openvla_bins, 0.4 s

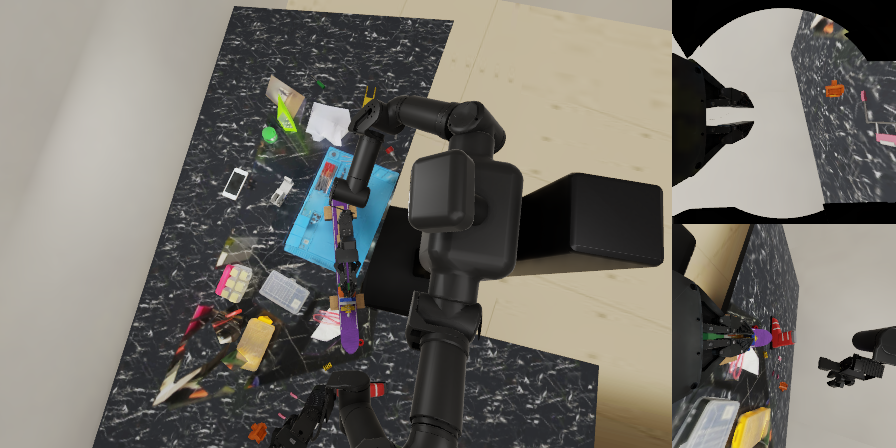R 38 232 1109, 6 100 7, -100 7 -2, 8. L -168 633 846, -52 83 21, 82 55 -16, 28. Camera 1259, 0 -19 -98

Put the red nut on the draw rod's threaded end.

128 128 128 128 128 128 0 129 110 131 104 146 185 65
